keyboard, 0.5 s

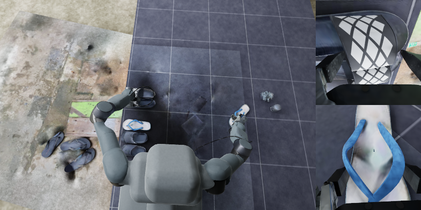R 757 1533 355, 41 79 46, 74 0 -67, 84. L -214 1480 510, -1 98 21, -100 -2 7, 97. Camera 1541, 1 95 30, 100 -1 0

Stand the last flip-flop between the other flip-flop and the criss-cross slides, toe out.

R> a1 r4 x40 L> d1 r4 s1
